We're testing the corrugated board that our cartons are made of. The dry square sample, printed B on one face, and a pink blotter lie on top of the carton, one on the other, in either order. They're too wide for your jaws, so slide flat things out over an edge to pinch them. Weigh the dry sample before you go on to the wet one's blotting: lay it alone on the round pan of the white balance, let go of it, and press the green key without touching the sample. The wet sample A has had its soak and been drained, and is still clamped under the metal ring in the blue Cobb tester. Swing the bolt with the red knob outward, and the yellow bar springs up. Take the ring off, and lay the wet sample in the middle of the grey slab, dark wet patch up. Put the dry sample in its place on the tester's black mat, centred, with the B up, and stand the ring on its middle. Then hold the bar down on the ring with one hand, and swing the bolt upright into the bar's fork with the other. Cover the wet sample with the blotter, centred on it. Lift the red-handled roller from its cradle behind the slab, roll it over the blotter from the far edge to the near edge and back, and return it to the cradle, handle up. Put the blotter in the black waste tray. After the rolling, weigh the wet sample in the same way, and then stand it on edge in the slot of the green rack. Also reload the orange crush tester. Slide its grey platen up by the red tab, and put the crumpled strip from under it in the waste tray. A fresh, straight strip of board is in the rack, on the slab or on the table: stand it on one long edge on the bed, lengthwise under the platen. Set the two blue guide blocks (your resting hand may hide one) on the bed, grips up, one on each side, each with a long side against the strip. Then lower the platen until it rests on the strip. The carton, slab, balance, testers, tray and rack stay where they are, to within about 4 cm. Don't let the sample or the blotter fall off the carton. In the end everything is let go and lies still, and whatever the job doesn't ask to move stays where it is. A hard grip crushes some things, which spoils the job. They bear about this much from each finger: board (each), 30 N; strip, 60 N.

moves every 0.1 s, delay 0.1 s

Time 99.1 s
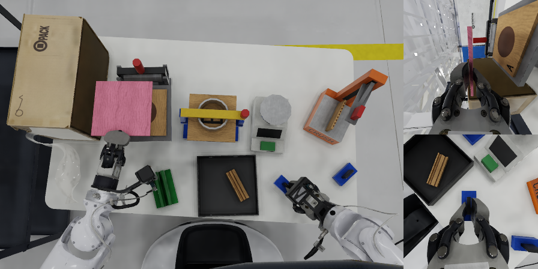C581 R564729249449571549571501571008e627642157 L449691287523509597498600491006e406655158

L517535501
L515532500498499500500
R506495512500507499492 L511527501
R512489524500513498492 L508522503
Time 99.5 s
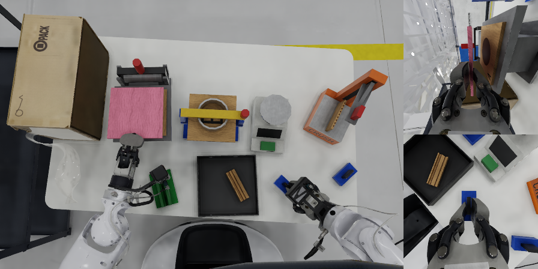C581 R564729249451571550572501569008e626643157 L455704287522512597498599488006e413660160

R513484532501516498492 L505518504e504505513
R513484533502517498492 L504515504e501503513
R508488524502512499492 L501510504
R507488524501512499492 L501505502499500500514
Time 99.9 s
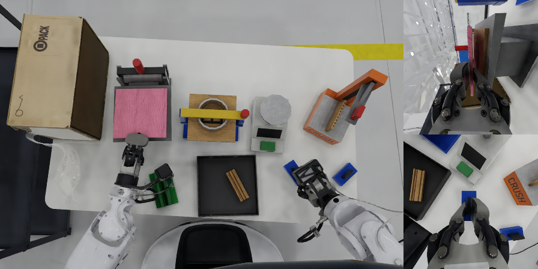C581 R570724260466572560585498552008e623647157 L456710289521512597498599488006e415663164

R512487528500517498492 L502502500500500499514
R506488522502511499492 L502500500500501499510
R504488520502511499492 L502501500e495498504
R510489522501516498492
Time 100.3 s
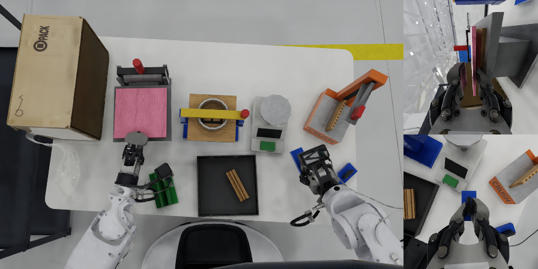C581 R574721269480573565594495535008e618652159 L456711289522512597499599488019e415663165

R508487526501518498492
R506488524501518498492
R504489521502519498492 L501501500494500501507
R504491518502519497492 L501501501488500503507
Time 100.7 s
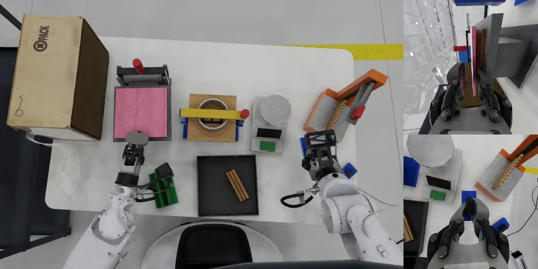C581 R579717278501573568599491508008e611658164 L456711289522514597499599486020e414662166

R502494514501518498492 L500500501484500504506
R500495511501518498492 L500501501482500504500
R500496509501519498492 L500501500482500504500
R499497508501519498492 L500501500484500504500
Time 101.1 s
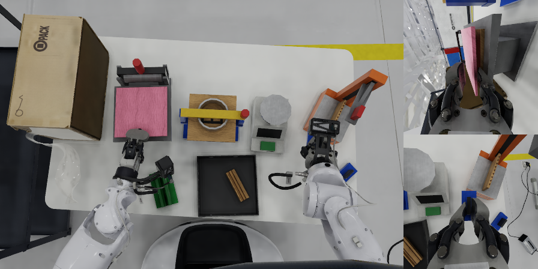C581 R582714282523572566597487480008e601665170 L456712290521536591494593464025e409659166

R502498513501518498492e459515519 L498500490491500502500
R505499517501518498492e453514521 L496499480497500501500
R510503524500514499492 L494498475e485486487
R515506530500508499492 L495494477499500499500e484485487
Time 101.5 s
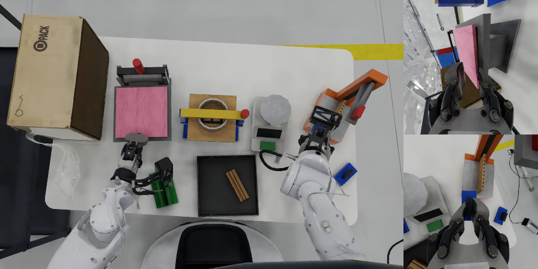C581 R584714287542570558588484456008e587670177 L455712285519547586492588454027e406657165

R515503524501505499492e477502518 L497495484
R515503524e477502515 L500495495500498493500
R515507526 L501493503500496487500
R514504521 L501495503499498490500
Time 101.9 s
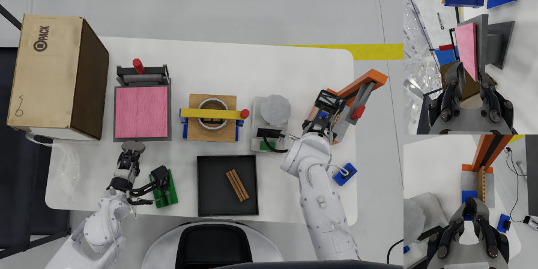C581 R590717297545570555585484451008e579671185 L455709281521545587499589454027e403653161

R510503516 L501496505499497489528
R508506514e492499511 L502494509499496484528
R509509511e490499509 L503493511499495481518
R507510508 L502493512499495482500
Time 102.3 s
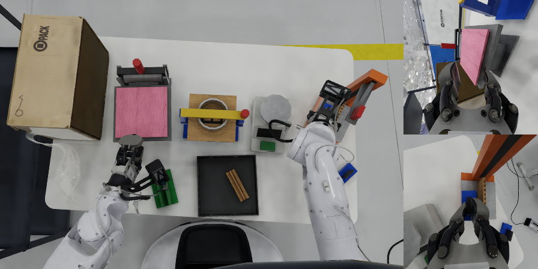C581 R593719303546570555585484450008e578670191 L456707283526542587516587453052e405655160

R504507504500500500518 L502492512499495481500
R501502502500499499518 L502492512499495481500
R500499502500499499515 L502492512499495482500
L503493512499495481500
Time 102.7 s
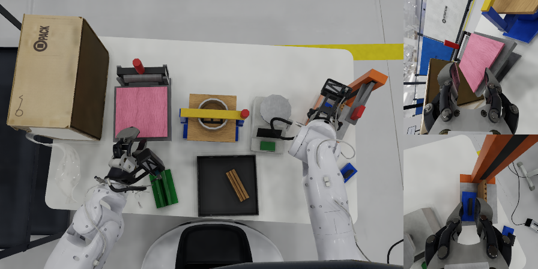C581 R595722305546570555585484450024e576670192 L457703288530534589545577455054e409658160

L502493513499494481500
Re494501499 L502493513498494482500
R493493489e492503487 L502493513499495483500
R486486477 L502494513499496485500
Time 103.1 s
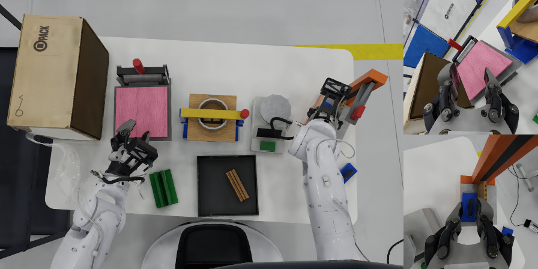C581 R595721305546569556585483451025e576670192 L458700293532527591568561459054e415662161

R485485476 L501498510499496488500
R488487473501500501500 L502497511499496489500
R490488469501501502500 L502498512498496489500
R491488465501502502500 L502496514498496488500
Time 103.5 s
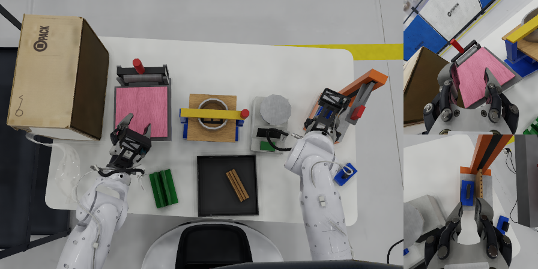C581 R590715295546569556585484450025e574671183 L458698297530522593580547463054e419665163

R494493477e487501476 L501499508499497493500
R504502477502502502506e486500474 L501500509499497493500
R513509472503505505506 L500500513498496491500
R519512465503506505505 L501498517497495489500
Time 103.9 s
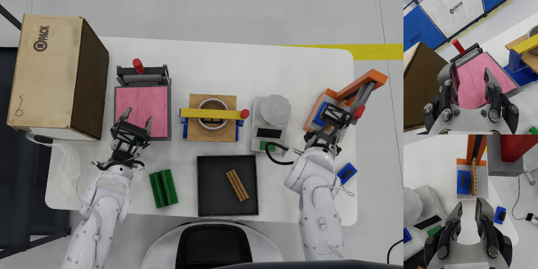C581 R589713285545569557584489447028e571671172 L458697302528520594587536467054e424667165

R514508475502504503500 L501499511498496493500
R515509475502505503500 L500500513498496493500
R518510473503507504500e488494475 L499502518496495491500
R522513467503508504500e486493472 L499501522496494490500
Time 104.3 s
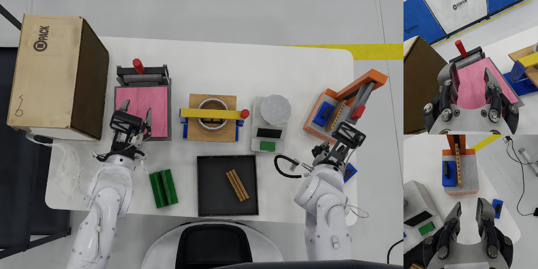C581 R595717275544570557581496441031e571670161 L458697307524519595593524472054e428669169

R515510476501505503500 L500501514498496493500
R518510478500507501500 L499503517497495494500
R521510479501510501500 L497505523495493493500
R522512476500511501500 L498502526495493493500
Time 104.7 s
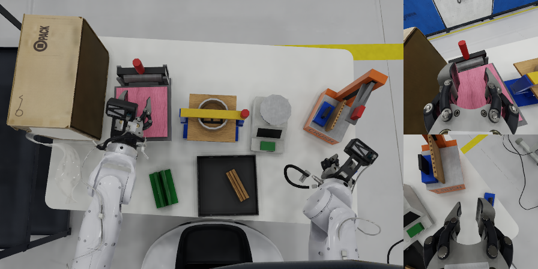C581 R602721266547570554575501434031e568668154 L457698315518521596597513479054e434670175

R518511480500508501500 L499503520496495495500
R514508486499506500500 L499503517497496496500
R512506490499506500500 L498504515497497497500
R509504493499505500500 L498504513497497498500
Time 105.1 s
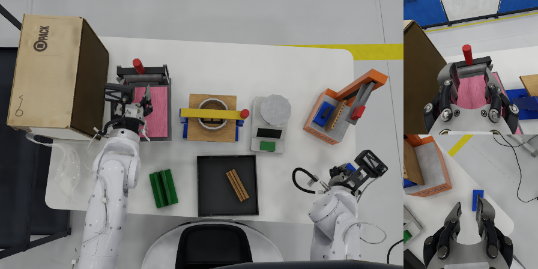C581 R609724260551571548567502426031e565667152 L456699322513525596599505486054e438671182

R508502495500504499500 L499503511497497499500
R507502496500503499500e492500502 L500503509497498499500
R506502496e492500503 L500502508
R506502497500503500500 L499502508498499499500
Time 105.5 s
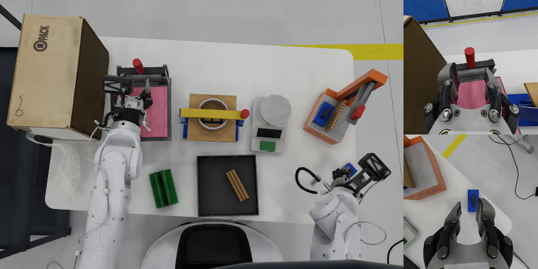C581 R611726258554571545563501423031e564667153 L455700326510528596599503489054e440671187

R507501497499503499500 L500502508498498498500
R506501497 L500501507
R504501498 L501502504
R503500499
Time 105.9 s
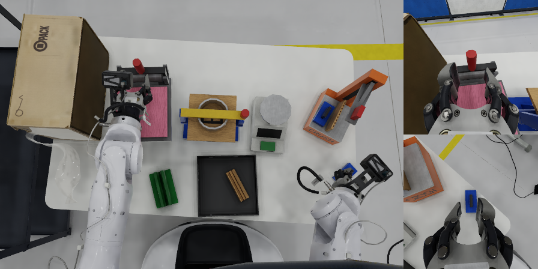C581 R613726257555571543561501421031e563667153 L454701329508529595600501491054e441670190

R502500499
hold
hold
hold
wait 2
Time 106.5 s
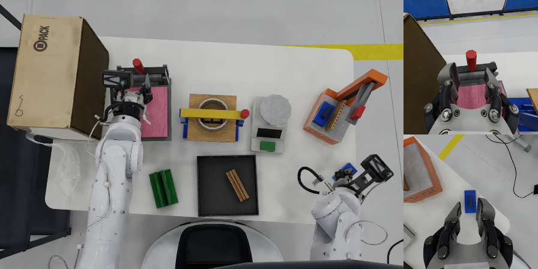C581 R613726257555571543561500421031e563667153 L454701329508529595600501491054e442670191

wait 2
R502508501 L500502507
R503516502 L501505515
R503521502500499501500 L503506520
R503521502 L504507520
R504521502500498500500 L503507519
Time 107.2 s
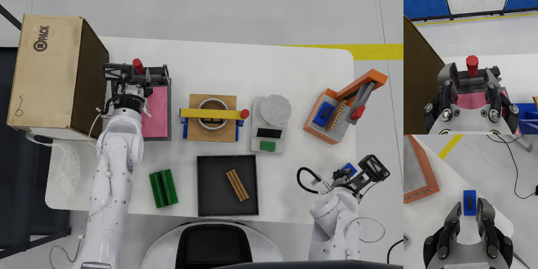C581 R614732257555571544562501422031e563668155 L454703335508529595600501491054e442668196

R504520503 L503506519
R503512501500499500468 L503504511499500500460
R502504501500500500468 L503501504499500500460
R501499501500500500480 L502501500500500500460
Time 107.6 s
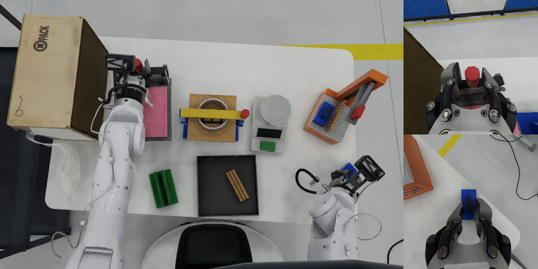C581 R615739257554571545563500423014e563668156 L455705341508530595600501491033e444666203

R501499501500500500492 L501501500500500500477
R500500501500500500492 L501501500500500500477
R500500501500500500492 L501501500500500500477
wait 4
R500489500 L501484500
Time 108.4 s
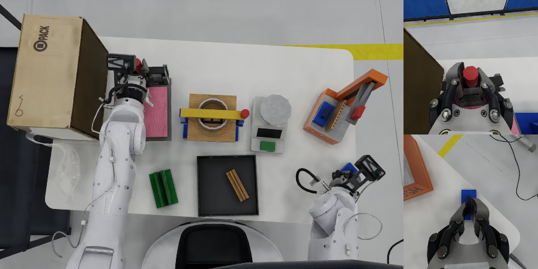C581 R616739258554571545563500423008e564668156 L455705341508529595600501491023e444666203

R500478500 L501467500
R501472501 L500453502
R500475500 L497449503
R500485500 L497467503
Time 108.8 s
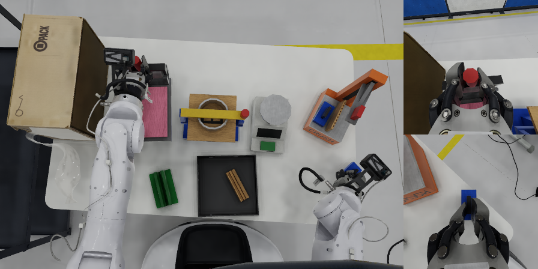C581 R616731258554571545563500423008e564668155 L456695340508532594600501491023e444667201

R500494500 L498483503
L498494502
L498494502
L498494502
L498494502
L499494501
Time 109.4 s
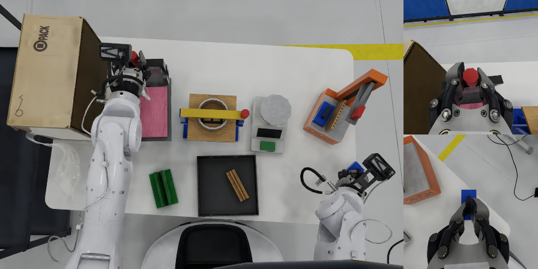C581 R616728258554571545563501423008e565668154 L456690341508531595600501491023e443667201

L499496501
hold
hold
hold
